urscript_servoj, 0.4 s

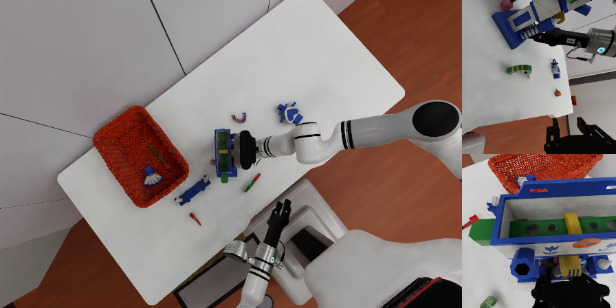R joints 74 103 17 56 85 -27 186, 432 26 36, 29 40 -87, 81 -58 0, 34. L joints 29 -104 -57 -102 -94 42 -164, 208 9 92, 40 -82 -40, 0 -44 90, 39. Camera 381 80 825, 8 -6 -100, -61 -79 0
servoj([1.2831, 1.7923, 0.2898, 0.9707, 1.4898, -0.4660, 3.2418]) # right
rq_move(117) # right
servoj([0.4997, -1.8204, -0.9879, -1.7840, -1.6481, 0.7246, -2.8556]) # left
rq_move(96) # left

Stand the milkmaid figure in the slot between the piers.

servoj([1.2774, 1.7921, 0.2895, 0.9725, 1.4844, -0.4565, 3.2432]) # right
rq_move(255) # right
rq_move(90) # left
